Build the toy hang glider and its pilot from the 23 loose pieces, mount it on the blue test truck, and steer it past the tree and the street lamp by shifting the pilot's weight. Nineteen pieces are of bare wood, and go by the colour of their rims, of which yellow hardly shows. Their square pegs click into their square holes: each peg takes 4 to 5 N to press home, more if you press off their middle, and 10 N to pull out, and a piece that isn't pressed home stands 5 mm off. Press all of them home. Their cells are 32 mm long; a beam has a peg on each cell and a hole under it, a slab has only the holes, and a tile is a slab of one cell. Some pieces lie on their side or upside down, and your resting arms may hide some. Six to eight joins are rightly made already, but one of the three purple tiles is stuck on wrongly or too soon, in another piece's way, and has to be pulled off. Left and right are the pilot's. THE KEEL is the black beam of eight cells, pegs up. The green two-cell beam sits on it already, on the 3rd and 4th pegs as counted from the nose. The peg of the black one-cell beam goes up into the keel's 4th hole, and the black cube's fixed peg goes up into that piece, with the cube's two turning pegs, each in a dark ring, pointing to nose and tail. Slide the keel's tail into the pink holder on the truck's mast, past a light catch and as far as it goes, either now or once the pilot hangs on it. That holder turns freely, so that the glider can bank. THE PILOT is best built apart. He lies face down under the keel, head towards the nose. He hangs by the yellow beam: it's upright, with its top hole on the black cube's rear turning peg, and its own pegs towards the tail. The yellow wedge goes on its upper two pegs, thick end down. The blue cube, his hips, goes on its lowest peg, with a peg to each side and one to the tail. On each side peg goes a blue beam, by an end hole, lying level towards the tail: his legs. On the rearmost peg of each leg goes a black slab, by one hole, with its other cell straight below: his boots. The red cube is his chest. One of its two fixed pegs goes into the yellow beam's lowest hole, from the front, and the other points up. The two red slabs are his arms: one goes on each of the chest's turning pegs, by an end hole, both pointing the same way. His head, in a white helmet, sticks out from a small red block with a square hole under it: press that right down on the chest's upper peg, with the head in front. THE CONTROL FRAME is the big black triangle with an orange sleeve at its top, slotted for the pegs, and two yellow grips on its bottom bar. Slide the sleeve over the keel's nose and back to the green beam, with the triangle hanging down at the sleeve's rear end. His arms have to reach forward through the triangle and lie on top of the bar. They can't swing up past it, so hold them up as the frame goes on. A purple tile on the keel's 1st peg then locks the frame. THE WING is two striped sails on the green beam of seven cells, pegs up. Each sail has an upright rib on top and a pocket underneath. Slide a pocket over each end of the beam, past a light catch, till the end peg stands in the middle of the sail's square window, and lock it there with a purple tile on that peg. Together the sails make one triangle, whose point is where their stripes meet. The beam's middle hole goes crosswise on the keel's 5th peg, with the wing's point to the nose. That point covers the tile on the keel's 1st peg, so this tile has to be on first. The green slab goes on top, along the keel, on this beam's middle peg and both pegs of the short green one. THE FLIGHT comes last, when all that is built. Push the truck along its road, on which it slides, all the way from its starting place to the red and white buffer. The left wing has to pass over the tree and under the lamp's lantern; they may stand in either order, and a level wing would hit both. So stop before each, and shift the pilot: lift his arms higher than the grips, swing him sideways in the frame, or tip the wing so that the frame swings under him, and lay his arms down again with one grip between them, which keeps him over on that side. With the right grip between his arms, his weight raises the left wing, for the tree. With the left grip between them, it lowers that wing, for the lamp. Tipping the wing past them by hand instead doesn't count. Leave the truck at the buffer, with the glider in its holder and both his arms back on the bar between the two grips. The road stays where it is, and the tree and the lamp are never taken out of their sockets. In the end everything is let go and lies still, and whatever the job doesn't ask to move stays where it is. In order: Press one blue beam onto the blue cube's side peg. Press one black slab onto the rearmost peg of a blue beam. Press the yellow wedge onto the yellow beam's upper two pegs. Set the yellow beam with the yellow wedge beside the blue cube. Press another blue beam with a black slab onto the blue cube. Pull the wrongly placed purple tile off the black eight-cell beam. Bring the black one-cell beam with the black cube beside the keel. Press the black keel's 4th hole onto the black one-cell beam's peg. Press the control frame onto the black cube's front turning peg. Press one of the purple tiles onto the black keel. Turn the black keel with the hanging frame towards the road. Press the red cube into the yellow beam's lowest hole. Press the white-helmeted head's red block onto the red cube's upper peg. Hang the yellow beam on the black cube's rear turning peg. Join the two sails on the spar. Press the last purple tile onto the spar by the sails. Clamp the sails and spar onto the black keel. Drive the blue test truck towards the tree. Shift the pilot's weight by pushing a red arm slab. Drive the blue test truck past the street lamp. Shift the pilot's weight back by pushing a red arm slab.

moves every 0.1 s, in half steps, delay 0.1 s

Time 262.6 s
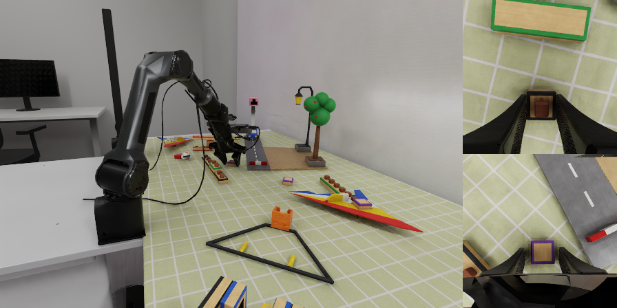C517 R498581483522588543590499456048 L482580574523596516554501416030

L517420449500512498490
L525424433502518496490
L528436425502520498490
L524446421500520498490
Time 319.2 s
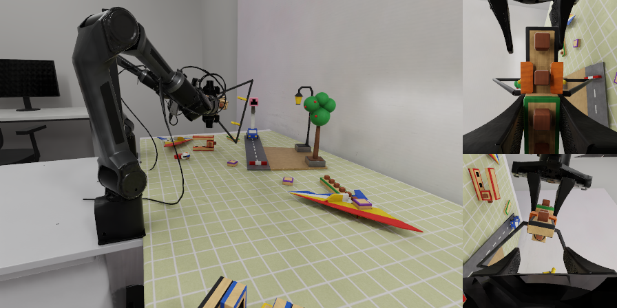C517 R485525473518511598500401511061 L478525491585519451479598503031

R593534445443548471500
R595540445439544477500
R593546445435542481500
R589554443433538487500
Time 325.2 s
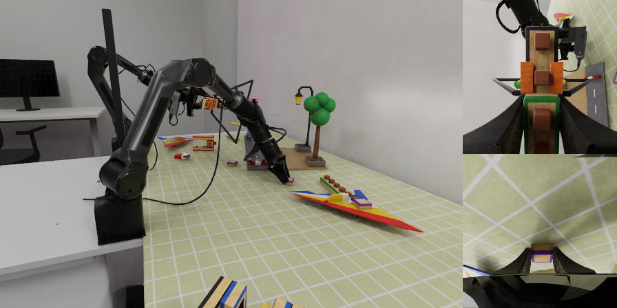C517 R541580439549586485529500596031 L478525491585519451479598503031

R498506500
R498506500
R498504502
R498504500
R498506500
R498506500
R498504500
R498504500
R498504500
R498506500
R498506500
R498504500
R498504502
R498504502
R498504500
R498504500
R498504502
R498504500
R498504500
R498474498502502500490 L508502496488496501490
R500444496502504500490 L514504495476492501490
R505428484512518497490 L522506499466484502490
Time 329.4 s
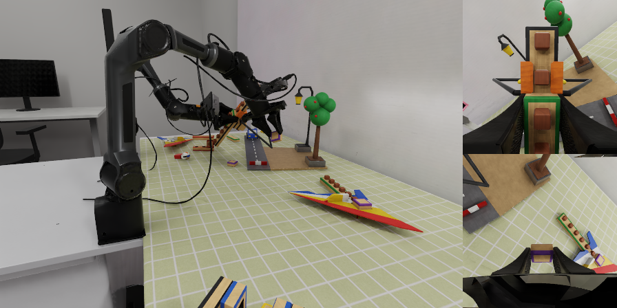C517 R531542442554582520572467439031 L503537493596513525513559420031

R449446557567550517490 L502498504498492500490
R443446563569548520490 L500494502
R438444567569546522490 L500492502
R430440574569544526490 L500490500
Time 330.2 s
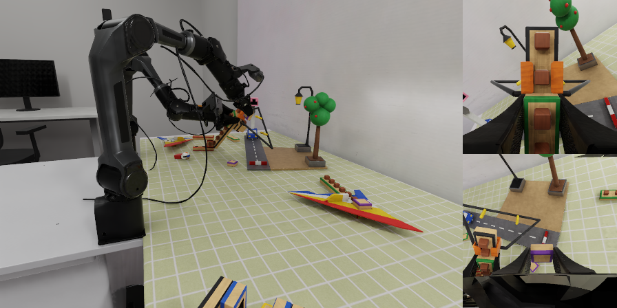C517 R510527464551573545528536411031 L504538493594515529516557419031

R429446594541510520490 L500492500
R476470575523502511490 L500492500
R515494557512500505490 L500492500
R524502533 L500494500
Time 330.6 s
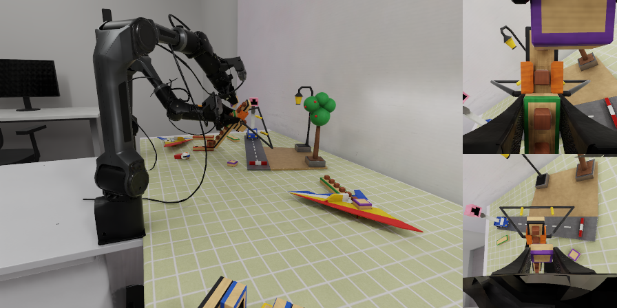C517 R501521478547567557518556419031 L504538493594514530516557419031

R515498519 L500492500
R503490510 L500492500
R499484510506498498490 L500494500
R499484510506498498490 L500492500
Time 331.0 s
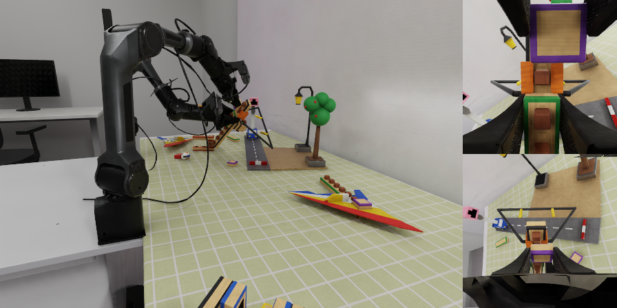C517 R503523481547568556517556419031 L504538493594514530517557419031

R500484508 L500492500
R500486508 L500494498
R500486508 L500494500
R500486508 L500492500
R500486508 L500492500
R500486508 L500494500
R500486508 L500494500
R500486508 L500494500
R500486508 L500492500
R500488506 L500494500
R500490506 L500494500
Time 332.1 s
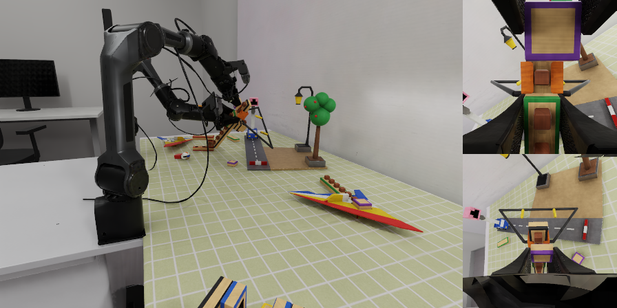C517 R503522481547567557517557419031 L504538493594514530517557419031

R500490506 L500494498
R500492504 L500494498
R500494504 L500494500
R500494502 L500494500
R500494502 L500494500
R500494502 L500494498
R500494502 L500494498
R500494502 L500494500
R500494502 L500494500
R506498504 L500494498
R512500507 L500494500
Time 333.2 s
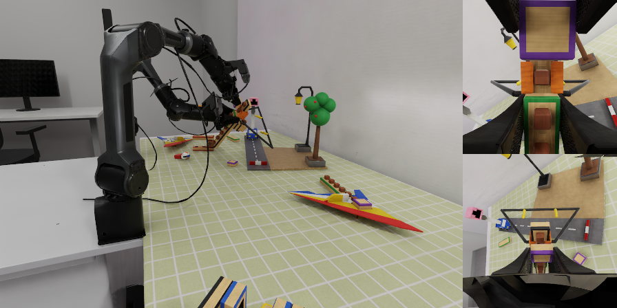C517 R503521482547567558517557420031 L504538493594514530517557420031

R512502507 L500494498
R512504507 L500494498
R510506507 L500494500
R508504504 L500494500
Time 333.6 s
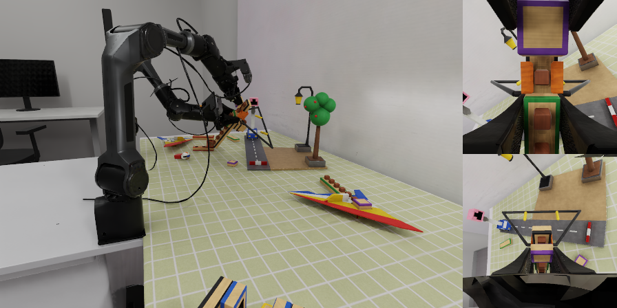C517 R505521482547566558518558420031 L504538493594514530517557420031

R506504502 L500494498
R502502502 L500494500
L500494500
R502504502 L500494498
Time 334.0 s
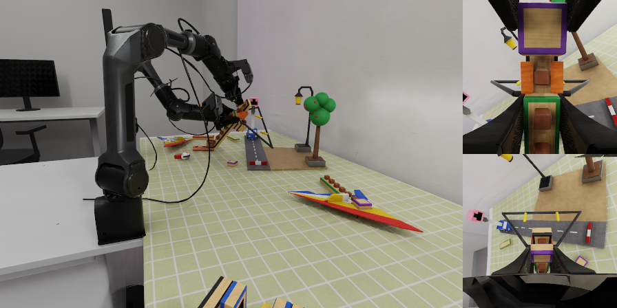C517 R505521483547566558518558420031 L504538493594514530517557420031

R500504502 L500494498
R500504502 L500494500
R502504502 L500494500
R502504502 L500494498
R500504502 L500494500
R500504502 L500496500
R500504502 L500494498
R500504502 L500494498
R500504502 L500494500
L500494500
L500494498
L500494498
L500494500
L500494500
L500494498
L500496498
L500494498
L500494500
L500494498
L500496498
R504502500 L500496498
R504504500 L500496498
R506504502 L500494498
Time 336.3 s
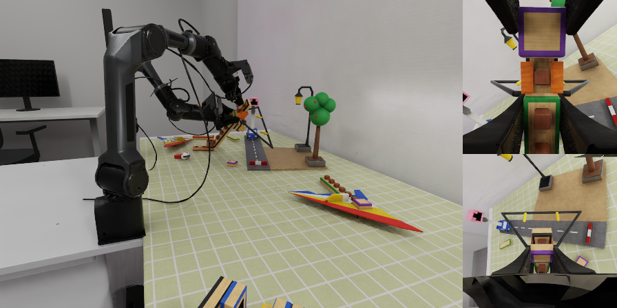C517 R505522483547566558517558420031 L504538493594514530517557420031

R506502504 L500494498
R508502504 L500496498
R510500503 L500496498
R510500503 L500496498
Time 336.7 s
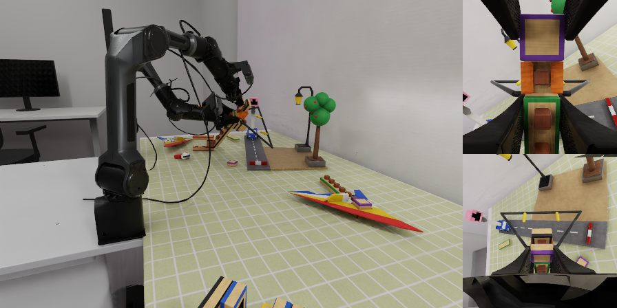C517 R506522484547567558517558420031 L504538494594514530517557420031

R510502503 L500496498
R510502501 L500496498
R510502499 L500496496
R510502499 L500496496
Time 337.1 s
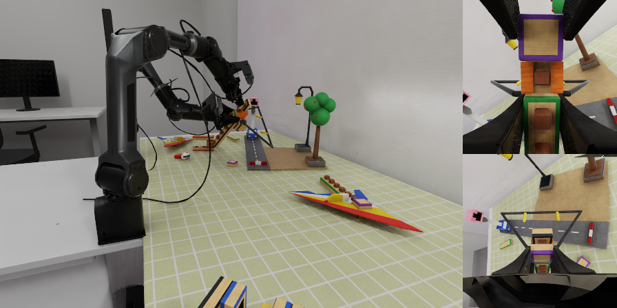C517 R506522484546567559517558420031 L504538494594514530517557420031

R510502499 L500496496
R510502499 L500496496
R510502499 L500496496
R508502498 L500496496
R508502498 L500498496
R508502498 L500498496
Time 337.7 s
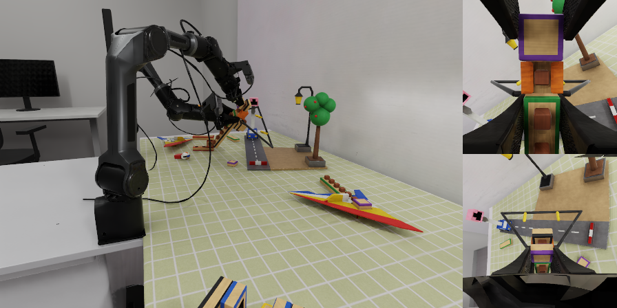C517 R506522484546567559517558420031 L504538494594514530517557420031

R508502498
R508502498 L500498496
R508502498
R508502498
R500498496
R496496494
R494496494
R488496491
R485494487
R483494489
R482494491
R480494493 L500500504
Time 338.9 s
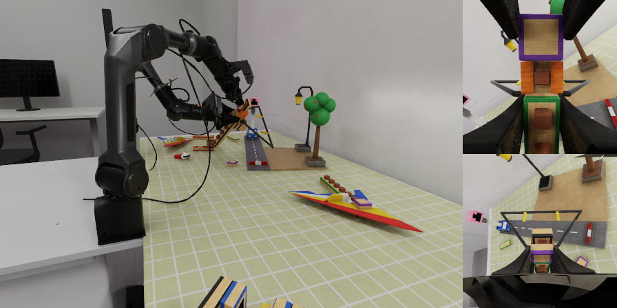C517 R506522483547566558517558420031 L504537493595513529516558420031

R480494495 L500500506
R480494495 L500500506
R482494495 L500500508
R484494495 L500502508
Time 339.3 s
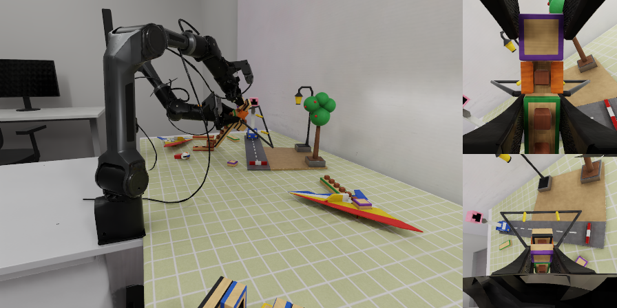C517 R506522482547566558516558420031 L504537492595513529516558420031

R482494497 L500502508
R482494497 L500502508
R482494497 L500502508
R484494497 L500502508
R484494497 L500500508
R484494497 L500500508
R482494497 L500502506
R482494497 L500502506
R486496497 L500500506
R486496497 L500500506
R486496497 L500502506
R488496497 L500500506
R486496497 L500500506
R486496497 L500502506
R488496497 L500502506
R486496497 L500500504
R486496497 L500500504
R488496497 L500502506
R488496497 L500500506
R488496497 L500500506
R488496497 L500500506
R488496497 L500502506
R488496497 L500502506
R492500498 L500500504
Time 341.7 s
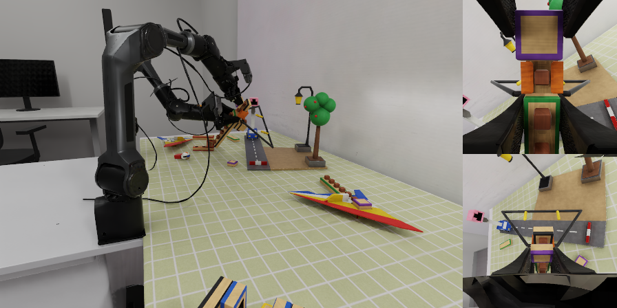C517 R505521482547566558517558420031 L504537492595513528516558420031

R496502498 L500500504
R498504498
R498502498
hold
L500502504
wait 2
R504502496500502498490
R510500495502504498490
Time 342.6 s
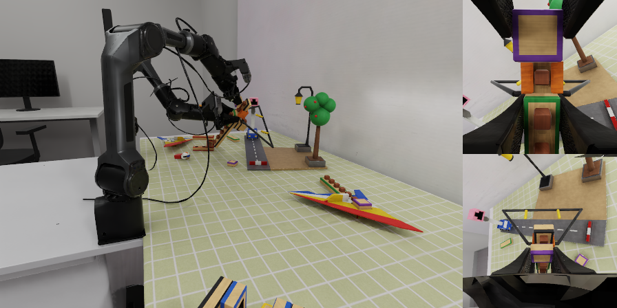C517 R504521482547566558517558420031 L504537492595513528516558420031

R514498495
R512496499
R508496500
R506496500
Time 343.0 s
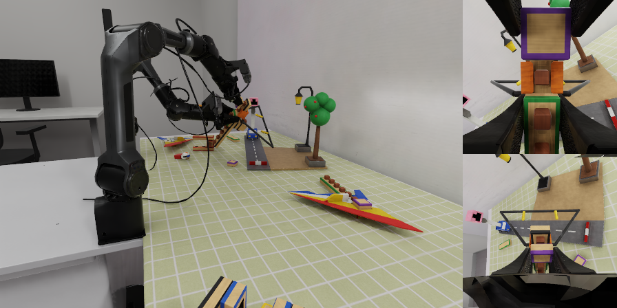C517 R504521481548566558516558420031 L504537493595513529516558420031

R506496500
R506496500
R506496500
R506496502
R506496502
R504496502
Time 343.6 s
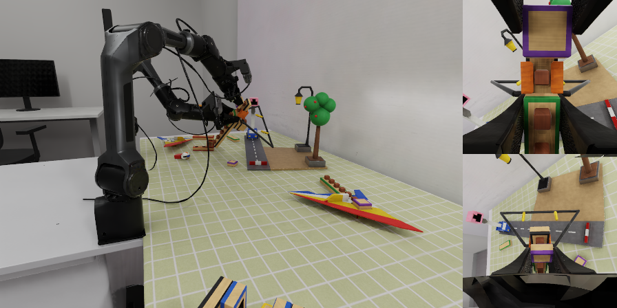C517 R505521481548566558516558420031 L504537493595513529516558420031

R502496502
R502498502
R502496502
R504498500
R502496502
R502498502
hold
hold
R502496502
R502498502
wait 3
R504500502
R504502504
R504502502
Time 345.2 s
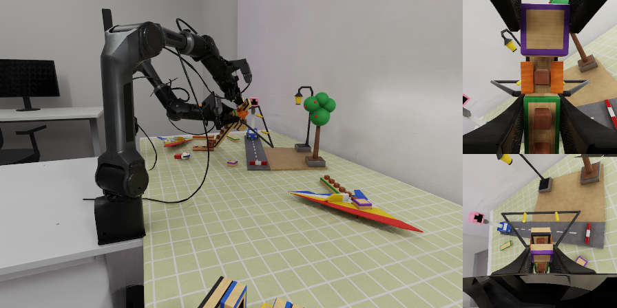C517 R505521482549565558517559421031 L504537493595513529516558420031

R502502502
R502504502
R502504502
R502504502
R502504502
R502504502
R502504502
R502504502
R500504502
R500504502
R500504502
R500504502
R500504502
R500504502
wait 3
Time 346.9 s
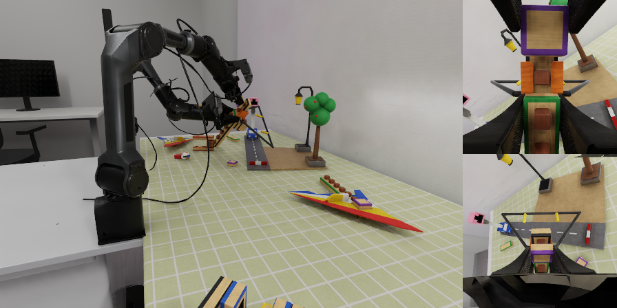C517 R506521482549565558517559421031 L504537493595513529516557420031

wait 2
R502500502498500500490
R504500502
R506498504
R506498502
R506498500
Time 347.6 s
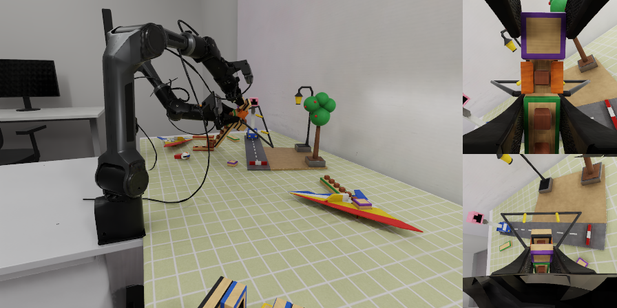C517 R506522483549565558517558421031 L504537493595513529516557420031

R506498500
R506498500
R506498500
R504498500
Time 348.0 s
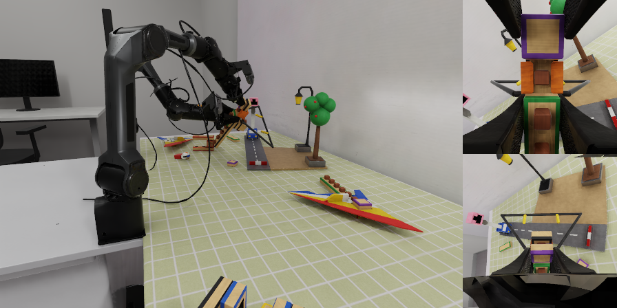C517 R507522483549565558517558420031 L504537493595513529516557420031

hold
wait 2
R502496498
hold
hold
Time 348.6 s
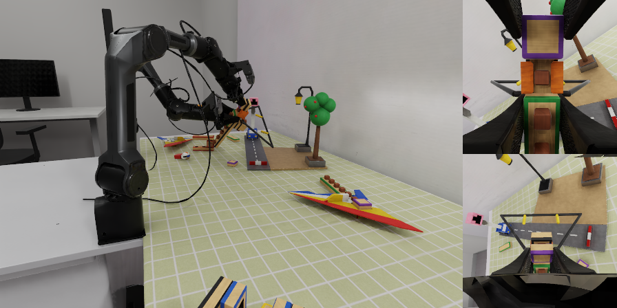C517 R507522483548566558517558420031 L504537493595513529517557420031

hold
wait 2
R512506499 L499490490500502496490
R524512499496504498490 L497480480500506492490
R536518498496504496490 L495470474501508490490
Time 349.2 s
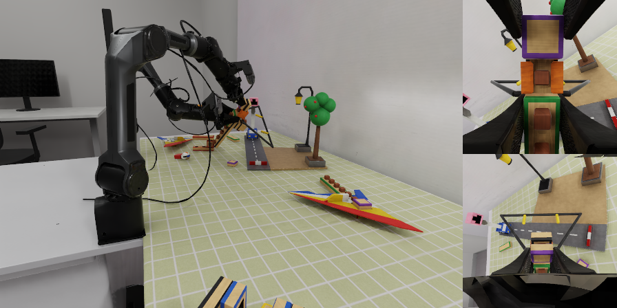C517 R507522483548566558517558420031 L504537493595513529517557420031

R546524496494506496490 L494462468501510488490
R544524492494506496490 L492458464503510486490
R547526490494506496490 L492454462503510486490
R545526490494506496490 L492454462503510486490
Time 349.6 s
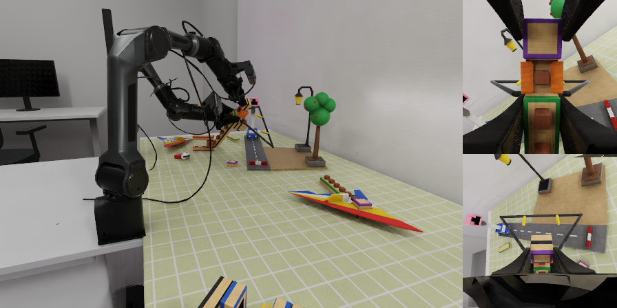C517 R508522484548566558517558420031 L504537493595513529517557419031

R545526490494506496490 L492454464503510486490
R545526490494506496490 L492454462503512486490
R545524490496508496490 L492454462503512486490
R528516493498504496490 L495468474503508490490
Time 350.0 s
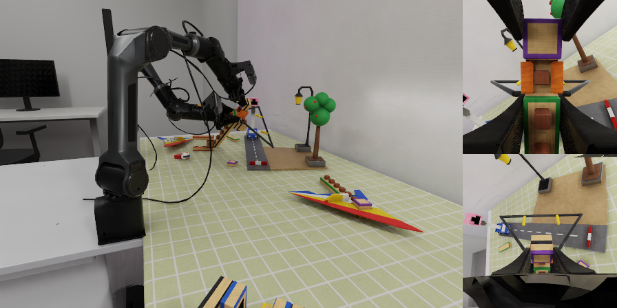C517 R508522484548566558517558420031 L504537493595513529517557419031

R516510497 L497480484502504494490
R512508499498502498490 L497484488502504494490
R504504498500502498490 L498490494502502496490
R500500500500500498490 L498496500502500498490
R496498502 L500500504502500500490
R492496502502500500490 L500504506502498500490
R488494503 L499508510502498502490
R486492503502498500490 L501512510502498504490
R484488501 L501516514502496504490
R482488501 L501518516502496504490
R482488501 L501516516502496504490
R482488503 L501516516502496504490
R482488503 L501516514502496504490
R482488501 L501516516502496504490
R482488501 L501516514502496504490
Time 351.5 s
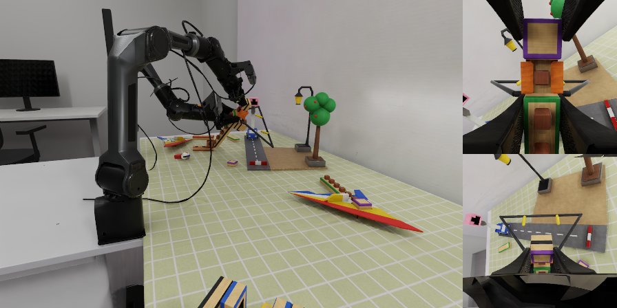C517 R508522484548566557516557420031 L504537493595513529517557419031

R482488503 L501516516502496504490
R482488503 L501516516502496504490
R482488503 L501516516502496504490
R482488503 L501516516502496504490
R482488503 L501516516502496504490
R488492501 L501512510
R492496502 L500508504500498502490
R494496502 L500506504
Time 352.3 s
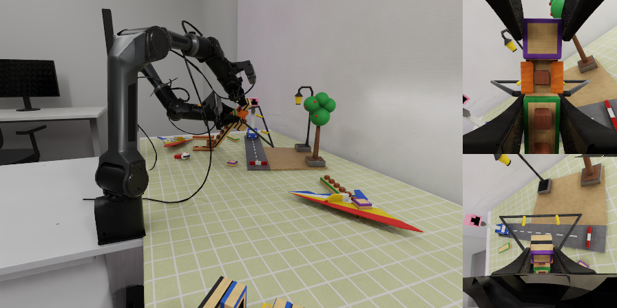C517 R508522484548566557516557420031 L504537493595513529517557419031

R496498500 L502504500
R498500500500500500490 L500502498500500500490
R498500500500500500518
R498500500502500500518
R498498500502500500516
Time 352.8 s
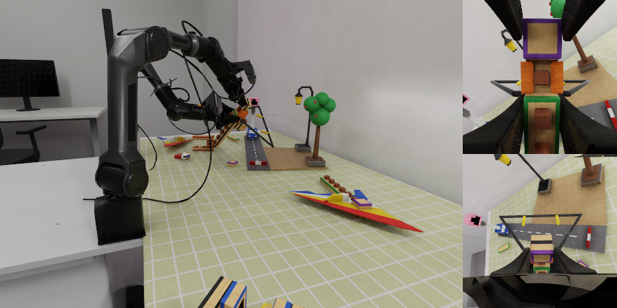C517 R508522484548566557517557420039 L504537493595513529517557419031

L500500496
R504504498 L500498494
R504504498 L500496494
R504504498 L500496494
R504504498 L500496494
R504504498 L500496494
R504504498 L500496494
R504504498 L500496494
R504504498 L500496494
R502504500 L500496494
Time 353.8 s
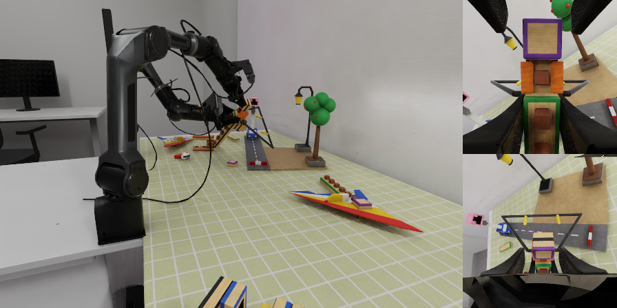C517 R507521484548566558517558420048 L504538494595514530517557420031

L500496494
L500496496
L500496498
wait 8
R487484483
R474468469
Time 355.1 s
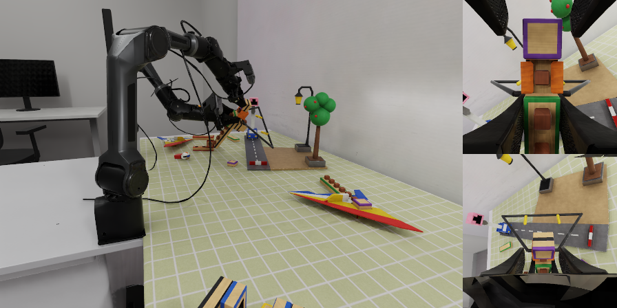C517 R507522484548566558517558420048 L504538494595514530517557420031

R461454450502500508500
R453448438501498518500
R443454433504492532500 L491482488506510494490
R435460431506488542500 L481468477513520489490
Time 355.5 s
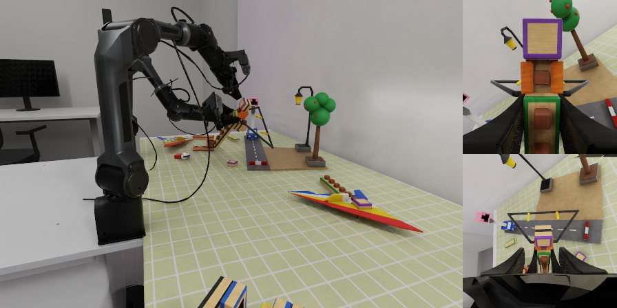C517 R502513477545566560514561422048 L504538493595513529517557420031

R433460432510482545500 L466452464521534483490
R429460436514478545500 L456442460525540477490
R433460446516476539500 L448432451527544473490
R436466455516476537500 L445428449528546469490
